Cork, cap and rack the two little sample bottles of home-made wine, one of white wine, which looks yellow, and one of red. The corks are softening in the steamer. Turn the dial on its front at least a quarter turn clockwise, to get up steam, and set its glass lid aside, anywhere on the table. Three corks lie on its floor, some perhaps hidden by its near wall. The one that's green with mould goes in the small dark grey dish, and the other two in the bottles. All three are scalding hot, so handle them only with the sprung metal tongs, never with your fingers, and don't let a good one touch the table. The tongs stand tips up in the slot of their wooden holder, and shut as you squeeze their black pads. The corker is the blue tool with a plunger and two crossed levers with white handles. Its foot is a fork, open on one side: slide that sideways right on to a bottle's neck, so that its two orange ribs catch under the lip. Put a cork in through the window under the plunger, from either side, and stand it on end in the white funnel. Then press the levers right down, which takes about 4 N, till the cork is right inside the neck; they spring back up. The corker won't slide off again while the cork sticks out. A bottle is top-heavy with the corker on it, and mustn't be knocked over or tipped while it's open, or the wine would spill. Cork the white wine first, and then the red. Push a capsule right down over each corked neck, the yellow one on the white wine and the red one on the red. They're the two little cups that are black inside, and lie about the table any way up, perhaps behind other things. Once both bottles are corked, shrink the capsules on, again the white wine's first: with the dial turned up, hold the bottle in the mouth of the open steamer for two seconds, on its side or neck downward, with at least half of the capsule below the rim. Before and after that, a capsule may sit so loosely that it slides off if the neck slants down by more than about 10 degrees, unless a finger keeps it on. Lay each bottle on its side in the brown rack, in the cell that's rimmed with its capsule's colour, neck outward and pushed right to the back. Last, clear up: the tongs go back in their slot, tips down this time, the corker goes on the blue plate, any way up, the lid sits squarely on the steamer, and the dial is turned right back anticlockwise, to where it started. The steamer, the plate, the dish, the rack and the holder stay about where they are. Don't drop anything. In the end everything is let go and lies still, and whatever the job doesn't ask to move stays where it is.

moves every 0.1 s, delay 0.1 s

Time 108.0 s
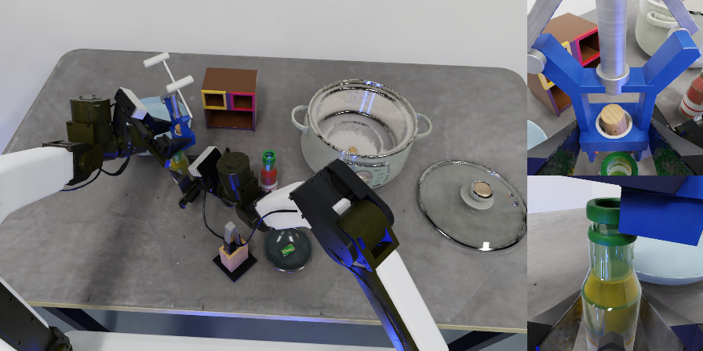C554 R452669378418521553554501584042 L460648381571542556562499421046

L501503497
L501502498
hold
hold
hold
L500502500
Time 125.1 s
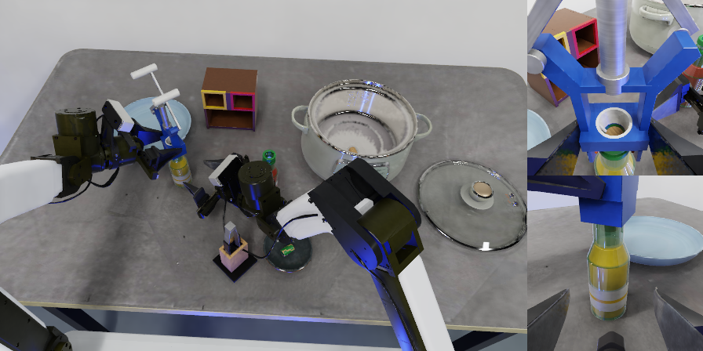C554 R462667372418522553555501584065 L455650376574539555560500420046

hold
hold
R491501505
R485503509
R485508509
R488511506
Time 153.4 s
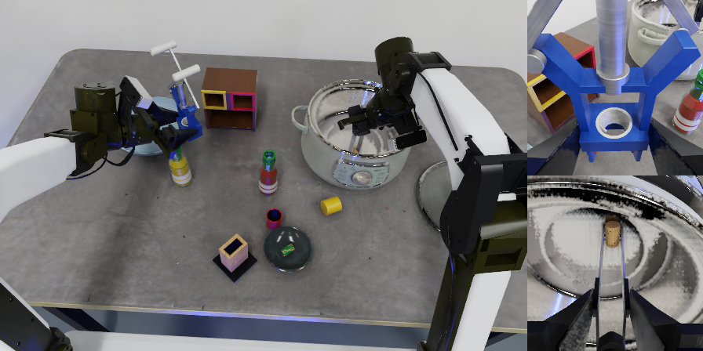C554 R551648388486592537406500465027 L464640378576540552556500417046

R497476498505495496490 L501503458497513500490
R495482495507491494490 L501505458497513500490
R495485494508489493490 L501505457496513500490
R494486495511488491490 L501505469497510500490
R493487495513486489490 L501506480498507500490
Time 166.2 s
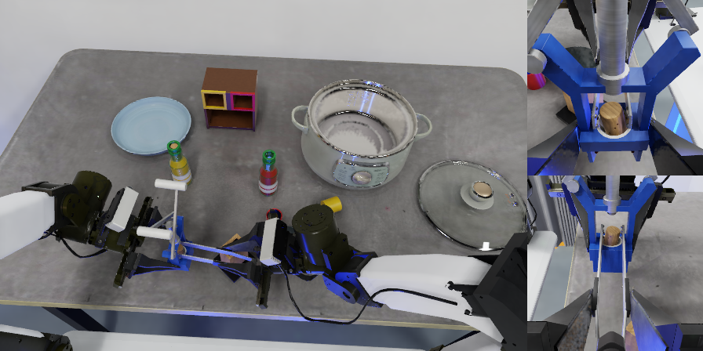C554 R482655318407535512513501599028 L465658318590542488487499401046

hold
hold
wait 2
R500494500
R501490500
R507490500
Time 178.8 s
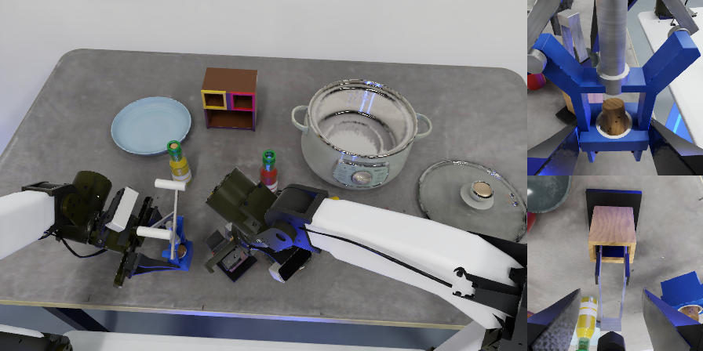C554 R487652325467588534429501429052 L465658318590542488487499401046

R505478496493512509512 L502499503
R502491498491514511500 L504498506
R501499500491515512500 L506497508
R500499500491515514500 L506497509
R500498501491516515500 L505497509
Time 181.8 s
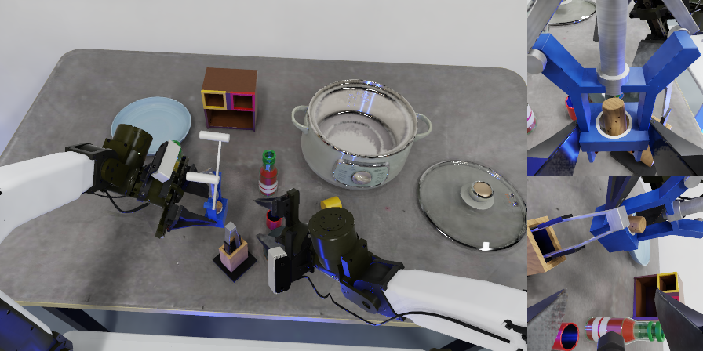C554 R497651335431539561500416554068 L480651337590543488487499401046

R505500513490514517500 L505499512
R505501514490514517500 L506499512
R505501514490513517500 L506499511501498501490
R505501514490513517500 L505498511
R505501514491514516500 L505498512
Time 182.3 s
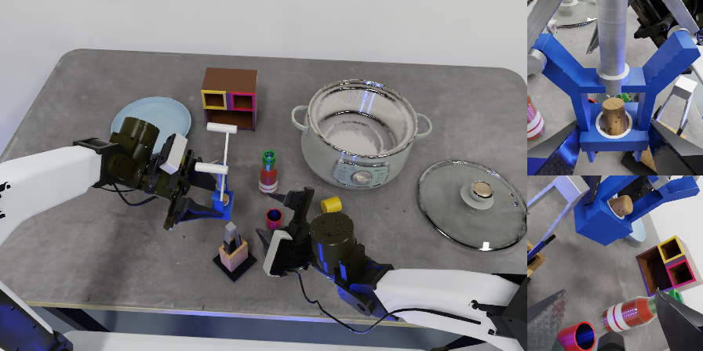C554 R500654340436534569531429563068 L483650340590543489489498401046

R505502513491514516500 L505498512502498501490
R505502514490515516500 L506498512502498501490
R505503514490514516500 L506498512501497501490
R505503514491514516500 L505498512
R504501515491515517500 L505498512
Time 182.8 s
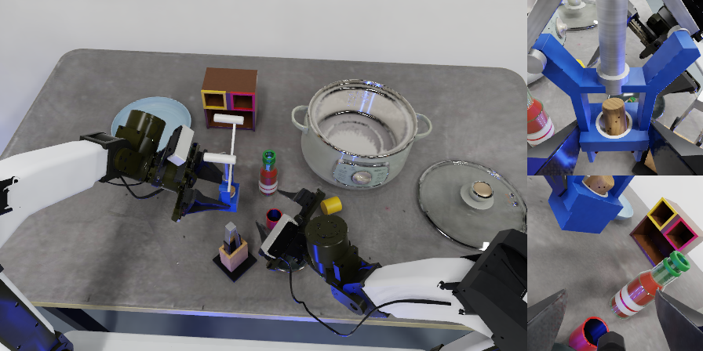C554 R503658346446533577560451563068 L486649344590543491491498400046

R504501516492515517500 L505498512502498500490
R504502516492515516500 L506499512502498500490
R505503516492515516500 L506498513502497500490
R505503516492516516500 L506498513502497500490
R505503515493515515500 L505498512
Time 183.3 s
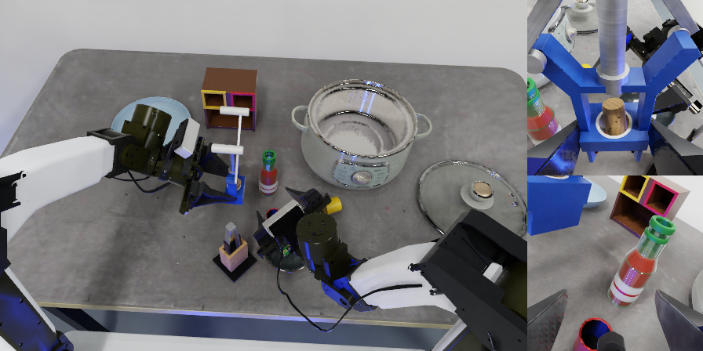C554 R505662351456533583581473553068 L488648347590542492492498400046

R504502513495513513500 L504498511
R503501511496511511500 L504498510
R501498507498507507500 L502500507
R501499506498506506500 L502500507
R502501507498507506500 L502500508501498501490
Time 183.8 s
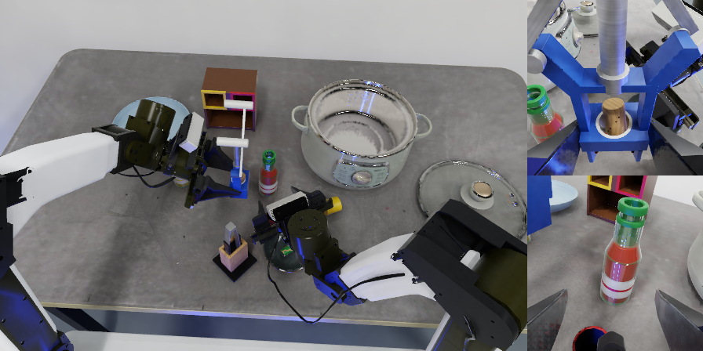C554 R507664356465534587591491540068 L490647350591541493493498400046

R502502508497508506500 L503500508
R502502508497508507500 L503500508
R502501506498506505500 L502499508
R502500504500504503500 L501500507
R501498503 L500500505
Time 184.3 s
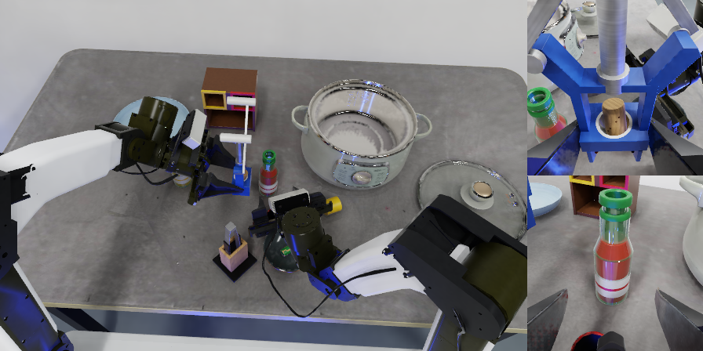C554 R508666358471535589595500531068 L491647351591541493494498400046

R500497503 L500501505
R499496502 L500501505
R500497502 L500501504
R500498502 L500501503
L501500502
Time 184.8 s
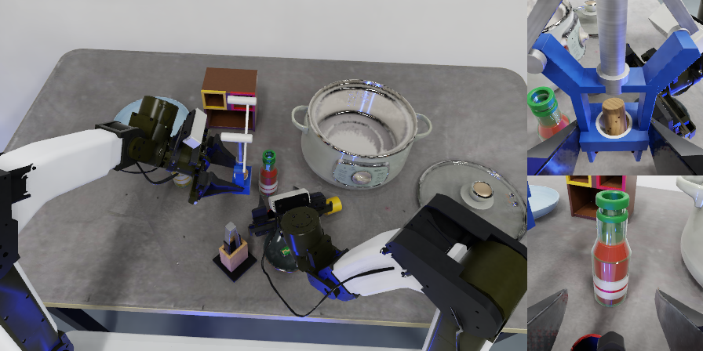C554 R508665358472535589595501530068 L491647352591542494494498400046

hold
hold
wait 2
R497503510
R493507519
R494505514
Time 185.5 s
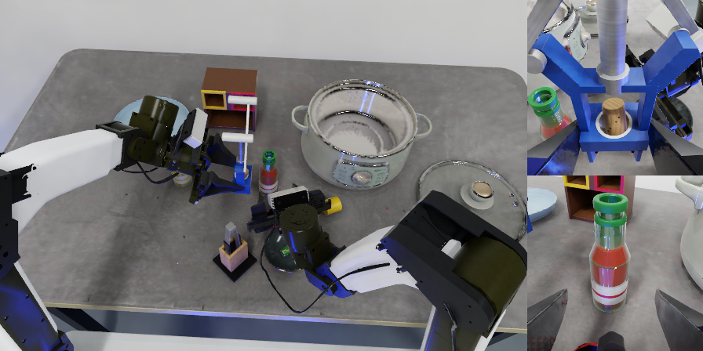C554 R507666362473534590596501528068 L491647352590542495495499400046

R493505512
R492505513
R494506513
R494505511
R495505509
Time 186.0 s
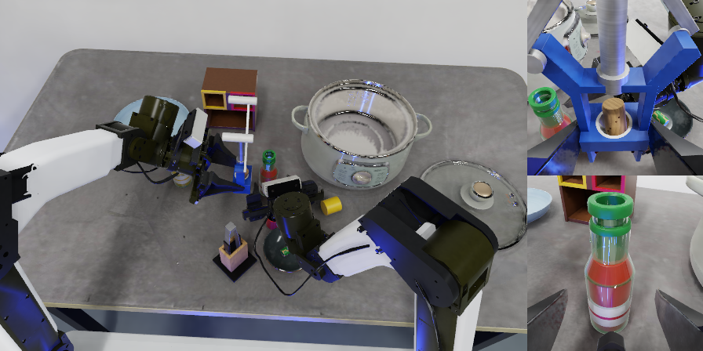C554 R505668368473534590596501528068 L491647352590542495495499400046

R496504507
R497503505
R497503505
R496503505
R496503506
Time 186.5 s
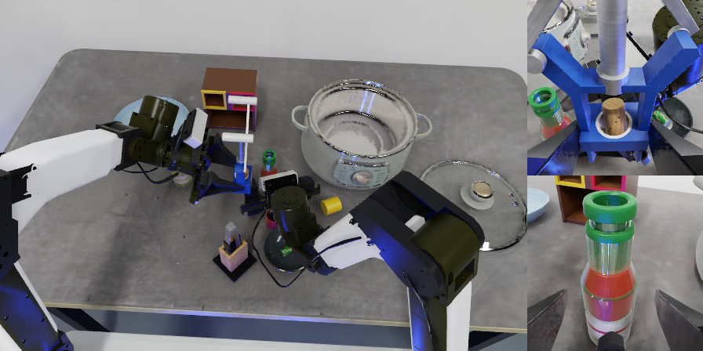C554 R504670372473534590596501529068 L491647352590542495495499400046

R497504504
R498504501
R499503499
R499502499499499499492
R499502499499499499492
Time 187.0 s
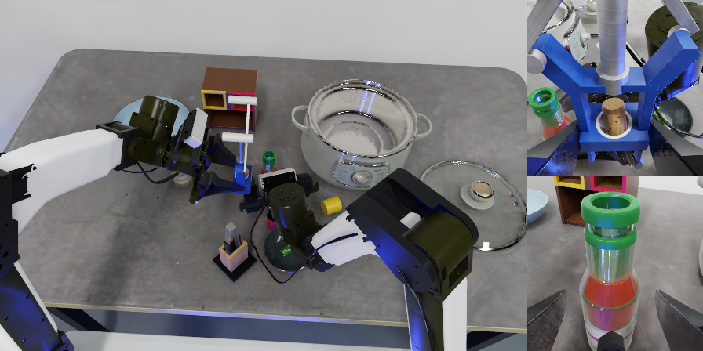C554 R503670373473534590596501529067 L491647352590542495495499400046

R499502499499499499484
R499501499500499499484
R499500500500499500484
R499500500500499500484
R500500500500500500484
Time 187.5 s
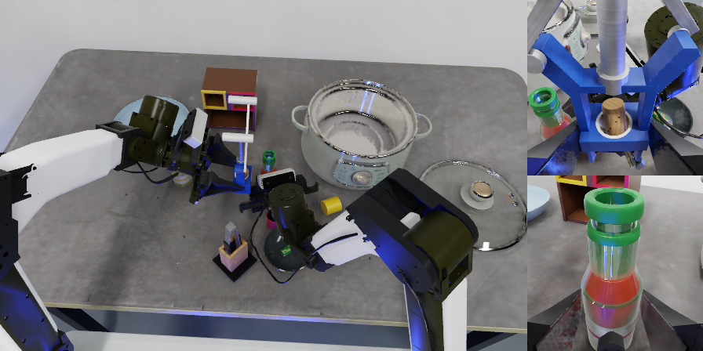C554 R503671373472535590596501530043 L491647352590542495495499400046

R500500500500500500484
R500500500500500500492
R500500500500500500492
R500500500500500500492
hold
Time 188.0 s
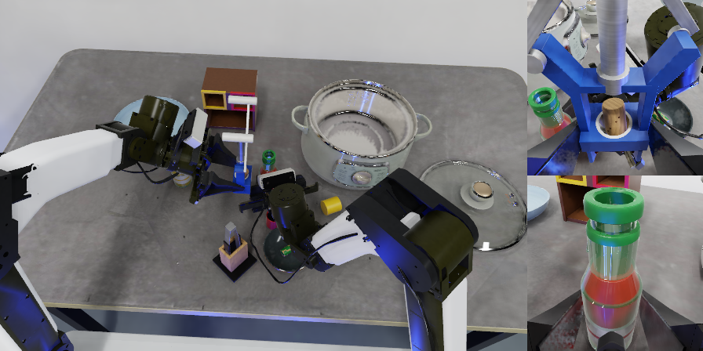C554 R503671373472535590596501530042 L491647352590542495495499400046

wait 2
L501492504
L502484508
L505487517500499500490
L507495524
L511501527
L514501526
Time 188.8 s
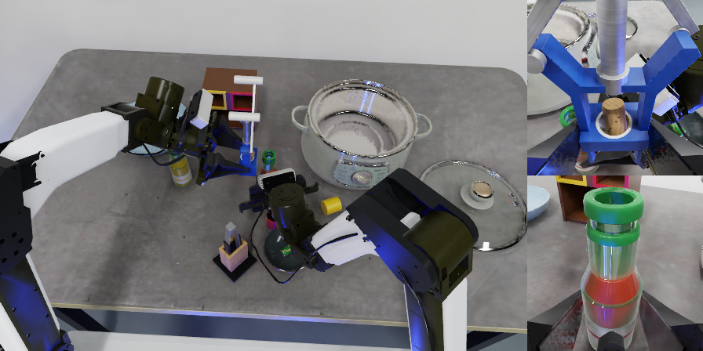C554 R503671373472535590596501530042 L494642360591542496495501400046

L521501520
L527502513
L531502509
L529501509
L518501507
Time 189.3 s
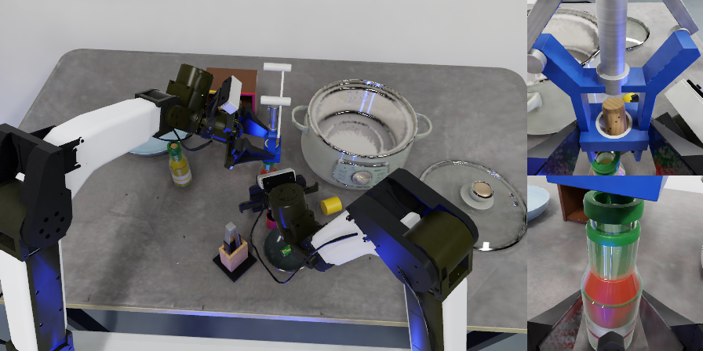C554 R503671373472535590596501530042 L508643368591542495495500400046

L513505505
L512509505
L511510505
L505509502
L498508502
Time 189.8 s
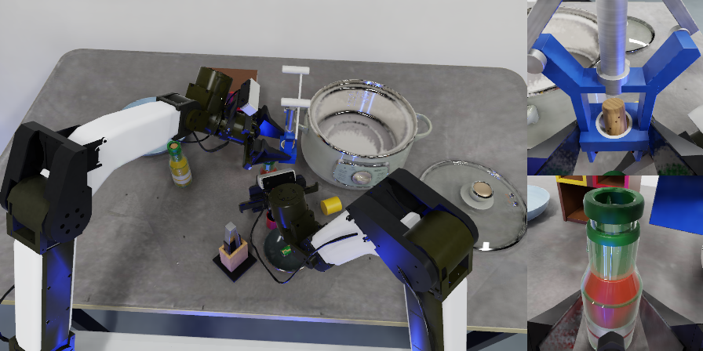C554 R503671373472535590596501530042 L513646369590543495495499400046

L496509502
L495509501
L494506500
L493504499
L491503499
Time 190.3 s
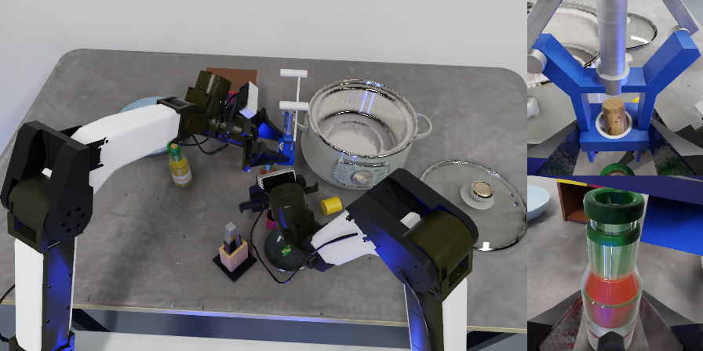C554 R503671373472535590596501530042 L512648370590543496496499400046

L494501498
L497500497
L499500496
L499500497
L499499497
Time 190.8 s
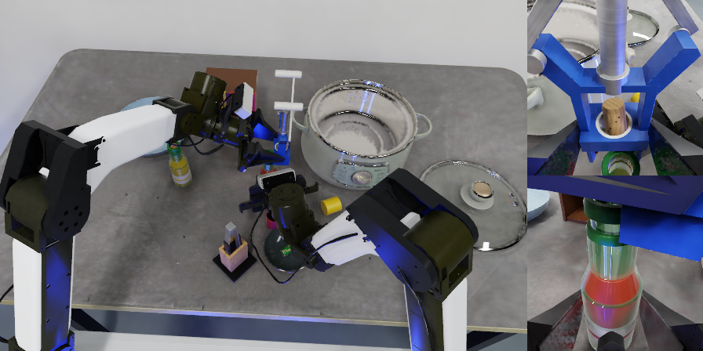C554 R503671373472535590596501530042 L510649371590543497497499400046

L499499497
L499499497
L500500499
hold
hold
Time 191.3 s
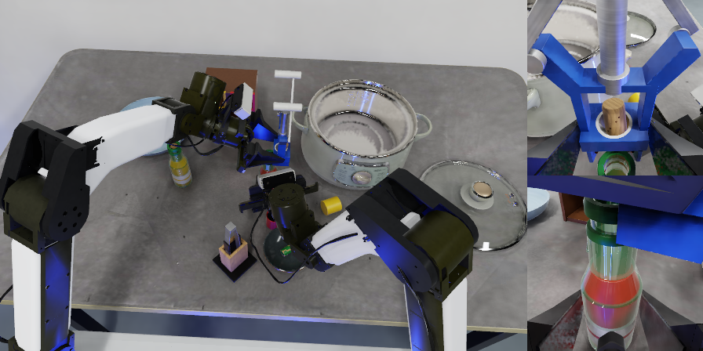C554 R503671373472535590596501530042 L510648370590543496496499400046

L500502500
L500503500
L500504500
L500504501
L500505501
L501506500
L501507500
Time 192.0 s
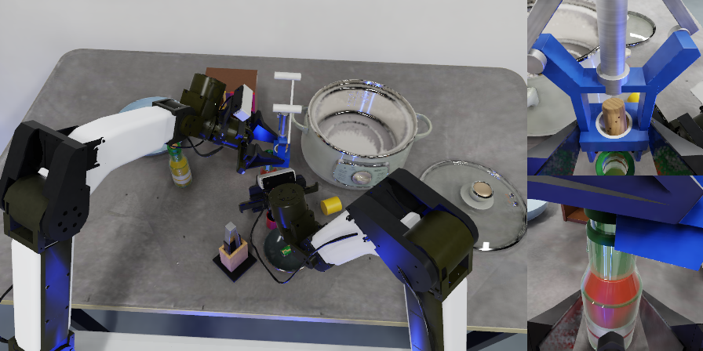C554 R503671373472535590596501530042 L510649370590542496496499400046

L500506501
L500507501
L500508501
L500508501
L499508501
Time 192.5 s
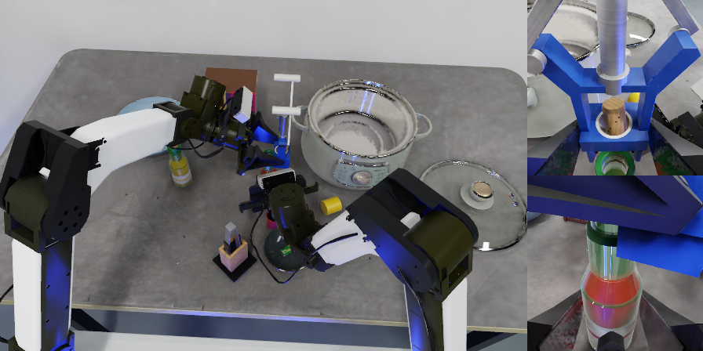C554 R503671373472535590596501530042 L510650370591541495495500400046

L499508501
L499508501
L499507501
L499507501
L500500500500500500490
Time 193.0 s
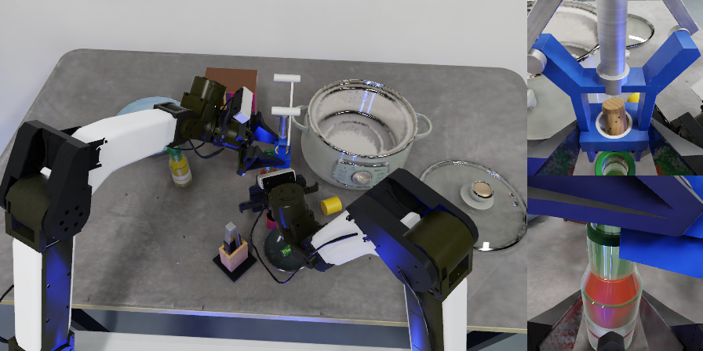C554 R503671373472535590596501530042 L511650369591540495494500400046

L500500500
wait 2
L497501500
L494501501
L494501500
L492501501
L490501501
L491501502
L491501502
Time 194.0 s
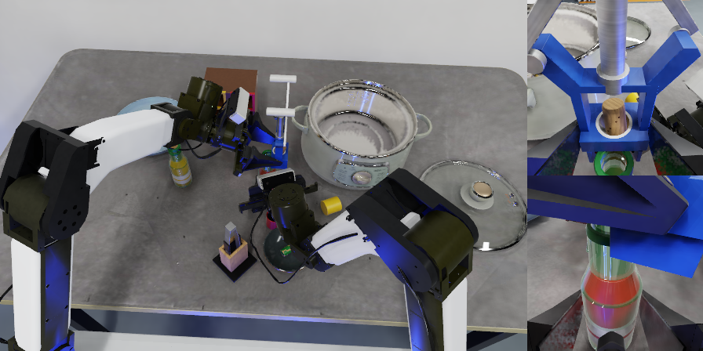C554 R503671373471535589595501530042 L508650369592539493493500400046

L491501501
L492500501
L492500501
L491501501
L493500502
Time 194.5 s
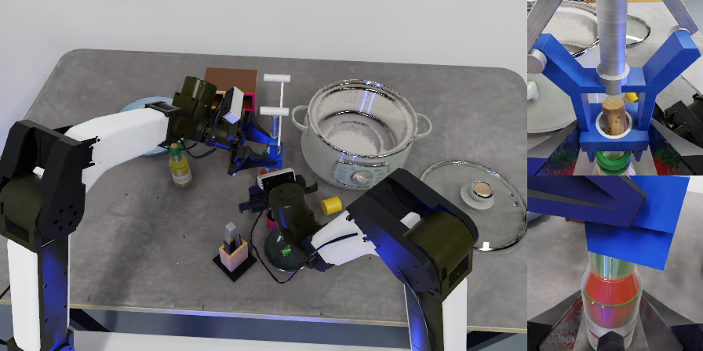C554 R503671373471535589595501530042 L506650369592539494493500400046

L492500501
L491501501
L492500501
L492500501
L491500501
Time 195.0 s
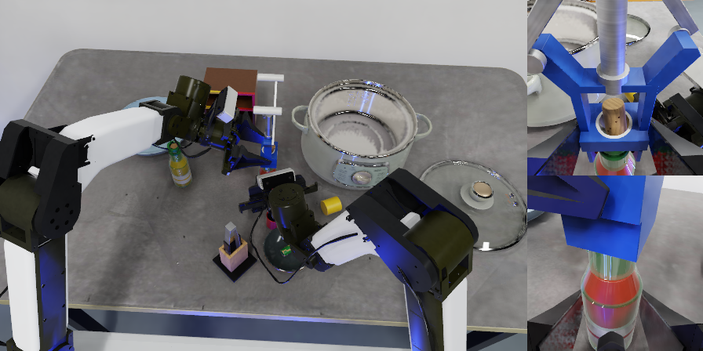C554 R503671373471535589595501530042 L504650370592539494493500400046

L492500501
L493501502
R502500501 L494500502
R502500501 L494500502
R502500501 L494500502
R502500501 L494500502
R502500501 L500500500500500500490
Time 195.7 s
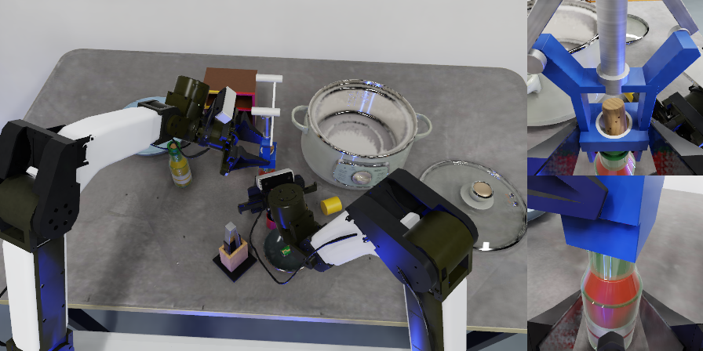C554 R502671373471535589595500531042 L503650369592539493492501400046

R502500501
R502500501
R502500501
R502500501500501500525
R502500501500501500525
R499500500500499499516
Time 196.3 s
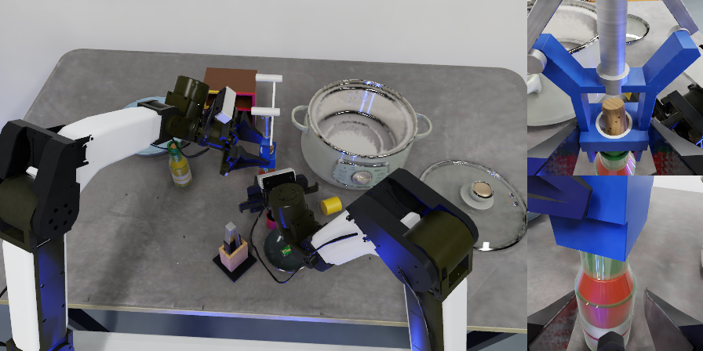C554 R504671373473535590596501528057 L503650369592539494493501400046

R493500497500496499500
R493500496500496499500
R493500497500496500500
R494500497500497500500
R496500498
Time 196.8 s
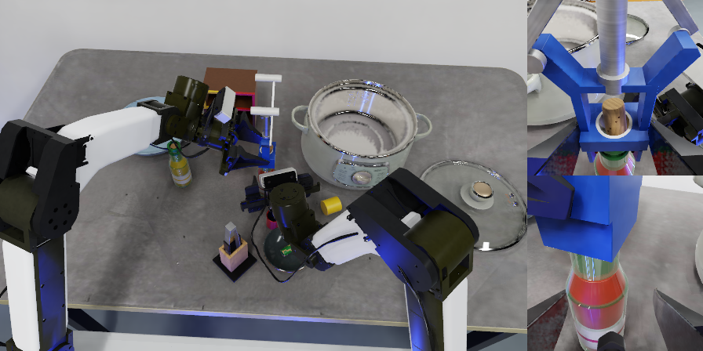C554 R504671373473535590596501529065 L503650369592539493493500400046

R498500499
hold
hold
hold
R504495487
R509490475
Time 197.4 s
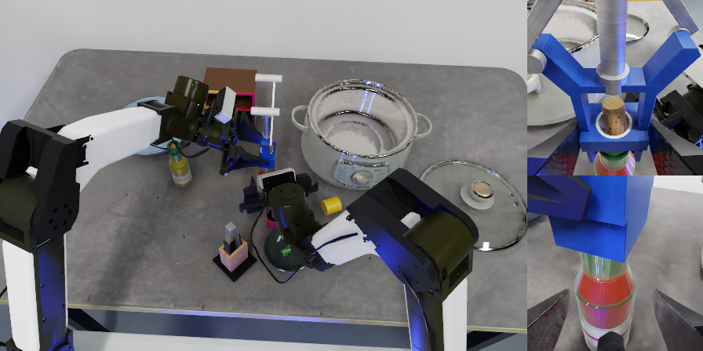C554 R504671372472535589595500530065 L503650369592539493493500400046

R510477471
R509469472499500500500
R508460476498500499492
R506457479497499497492
R506456481497499497484
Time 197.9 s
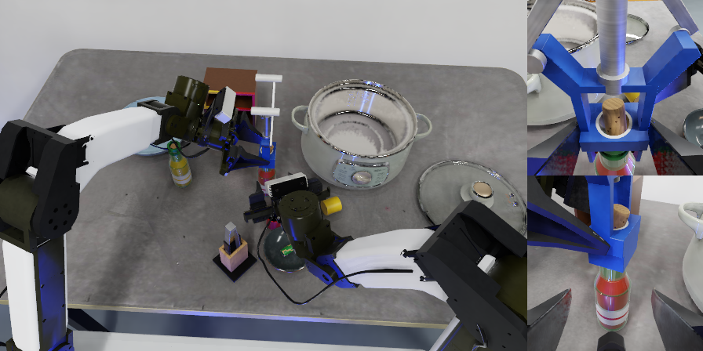C554 R506655360470534589595501532061 L503650369592539493493501400046

R505455481497499497484
R504454482498499498484
R504453483499499498484
R503452485500500499484
R502450487501500500484
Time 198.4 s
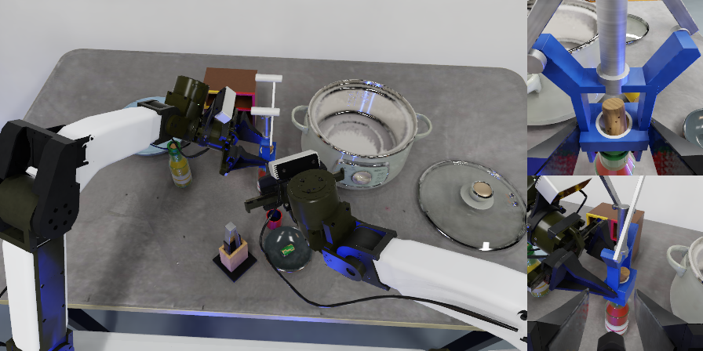C554 R506630351467534588593499536032 L503650369592539493493501400046

R499450497501502501484
R496449506501503501486
R491459523498505500489
R487468535496506499492
R493487525497504499495
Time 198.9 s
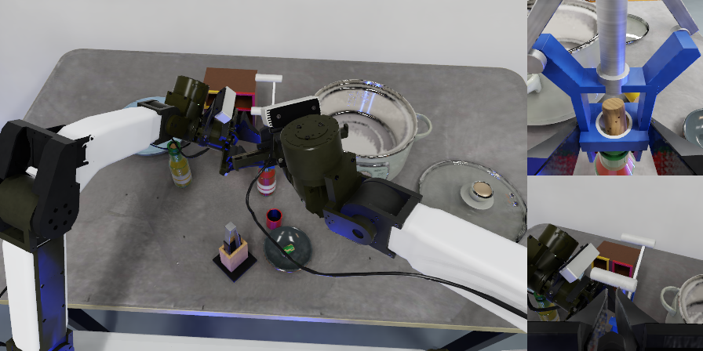C554 R502606356469532590595501532003 L503650369592539493493501400046

R499498507
R501499500
hold
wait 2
R501498500
R501498500
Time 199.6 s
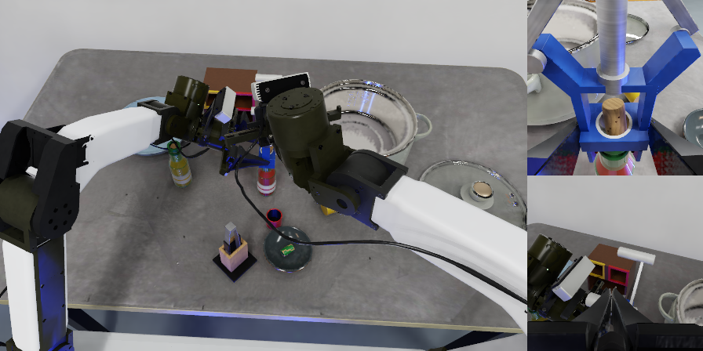C554 R501604360471534589595500530000 L503650369592539493493501400046

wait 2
R499501503
R498502505
R497503507
R497503507
R497503507
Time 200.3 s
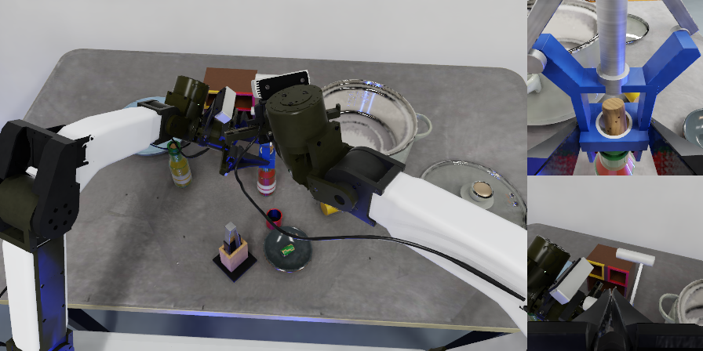C554 R501605362472535589595501530000 L503650369592539493493501400046

R497503507
R497502506
R498503502
R498505499
R498508497
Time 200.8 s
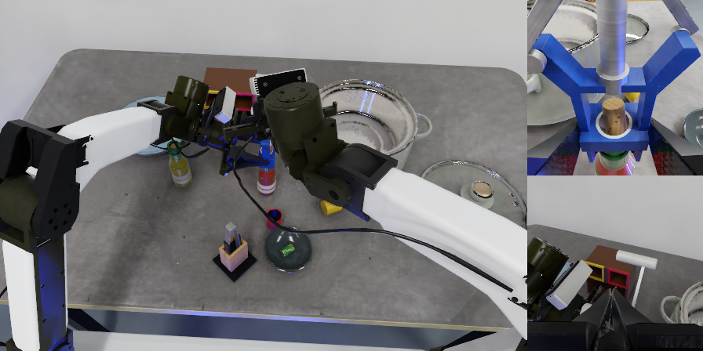C554 R501606364471534590595501530000 L503650369592539493493501400046

R499509496
R499510496
R499511497
R499513496
R499515494498500497500
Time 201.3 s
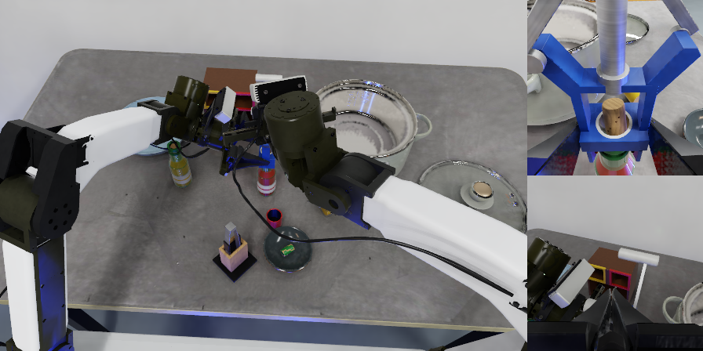C554 R500607363471531590595502530000 L503650369592539493493501400046

R500518493497500497500
R500520493497500497500
R500521494497500496500
R500520495497500496500
R500517495497500497500
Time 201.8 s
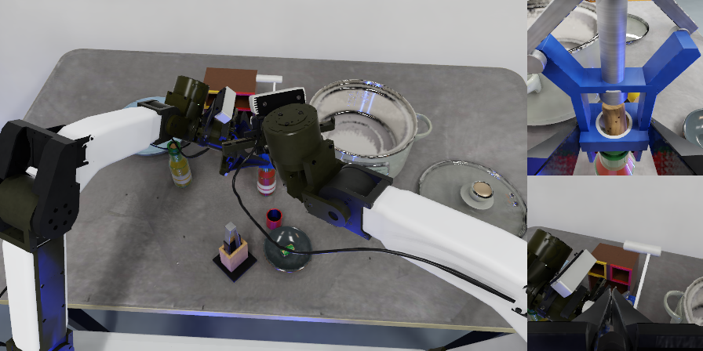C554 R500611360472532590596502529000 L503650369592539493493501400046

R500515495
R500514494
R500514494
R500513495
R500513496
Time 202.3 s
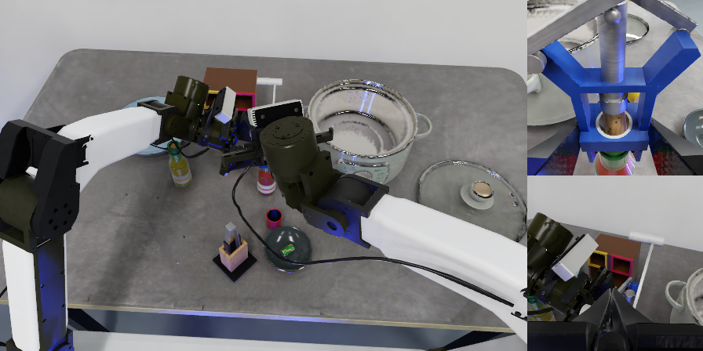C554 R500614358472534590596502529000 L503650369592539493493501400046

R500513496
R501513496
R501513496
R501513496
R501513496
